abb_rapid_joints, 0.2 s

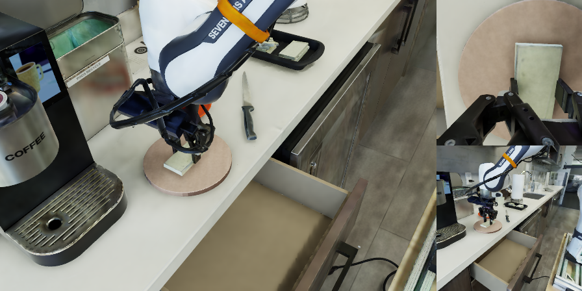R joints 32 16 -13 -123 6 140 100, 535 187 230, -1 1 -100, 100 7 -1, 46. Camera 108 590 790, 47 -56 -68, -79 -61 -5
MoveAbsJ [32.3,16.4,-13.4,-123.5,5.9,140.2,100.2], vmax, fine, tool0;
g_MoveTo 46.3;

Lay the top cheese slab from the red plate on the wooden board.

MoveAbsJ [33.0,16.9,-14.0,-123.6,4.7,140.9,102.3], vmax, fine, tool0;
g_MoveTo 6.7;
